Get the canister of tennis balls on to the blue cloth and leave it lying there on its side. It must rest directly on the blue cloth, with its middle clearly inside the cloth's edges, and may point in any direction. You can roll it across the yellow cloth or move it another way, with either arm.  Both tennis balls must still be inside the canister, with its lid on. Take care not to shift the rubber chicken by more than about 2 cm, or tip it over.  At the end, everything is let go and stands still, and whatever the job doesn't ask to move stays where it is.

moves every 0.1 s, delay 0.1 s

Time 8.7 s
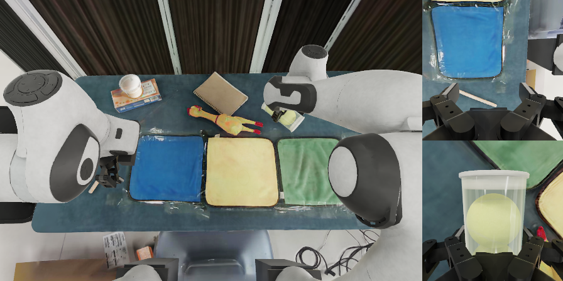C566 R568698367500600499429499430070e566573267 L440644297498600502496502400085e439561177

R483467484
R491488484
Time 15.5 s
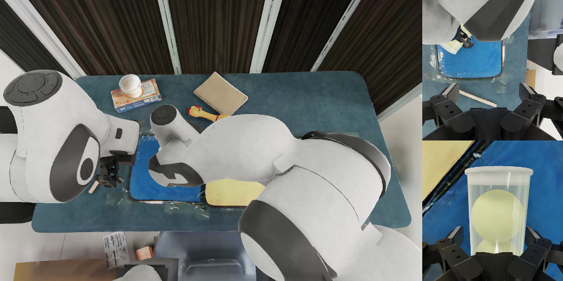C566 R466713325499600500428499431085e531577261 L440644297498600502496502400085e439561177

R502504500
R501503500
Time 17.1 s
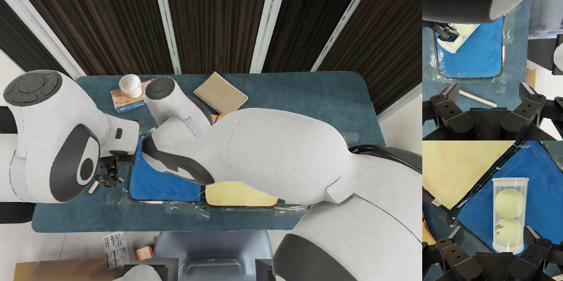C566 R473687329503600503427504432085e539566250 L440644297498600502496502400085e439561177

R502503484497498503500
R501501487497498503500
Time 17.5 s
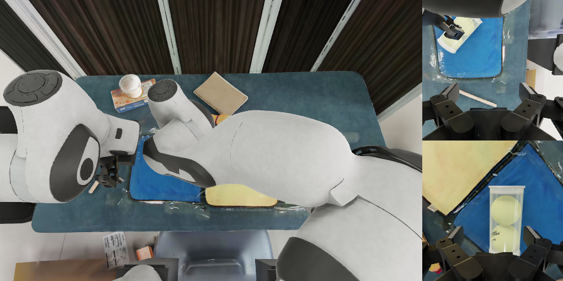C566 R473689325502600499428501431085e540565250 L440644297498600502496502400085e439561177

R501496499
R500497500
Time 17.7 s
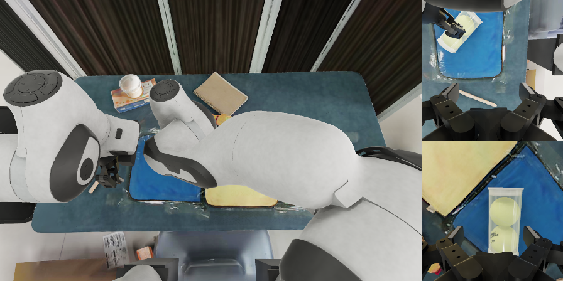C566 R474688325501600499428500431085e540564249 L440644297498600502496502400085e439561177

hold
hold
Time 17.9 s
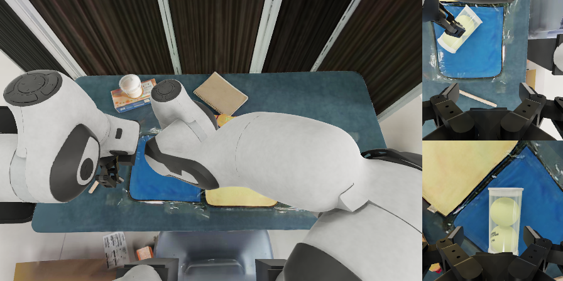C566 R474687325501600500428500431085e541564248 L440644297498600502496502400085e439561177

R499502501
R499502501
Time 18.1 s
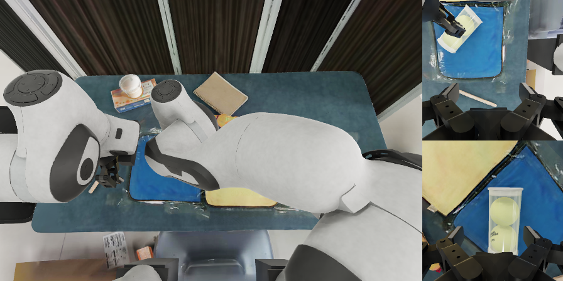C566 R474687325500600500428500431085e541564248 L440644297498600502496502400085e439561177

R499502501
R499501502
R499501502
R499501502
R499501502
R499501502
R499501502
R499501502
R499501502
R499501502
R499501502
R499501502
R499501502
hold
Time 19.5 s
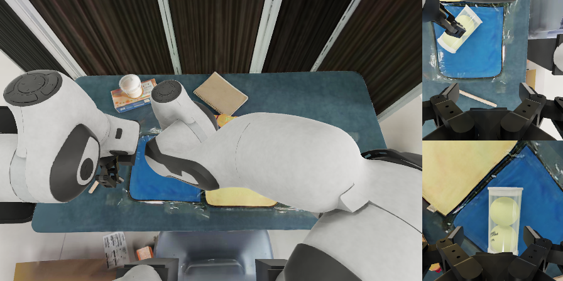C566 R474688325500600500428500431085e541564248 L440644297498600502496502400085e439561177

hold
hold
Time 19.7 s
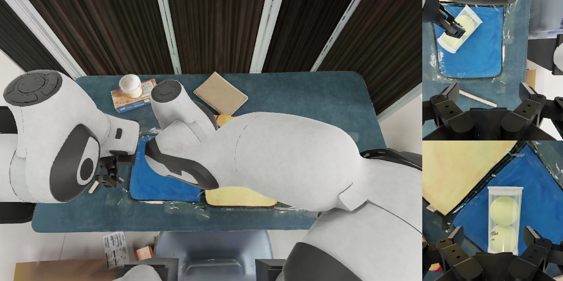C566 R473688325500600500428500431085e541564248 L440644297498600502496502400085e439561177

done
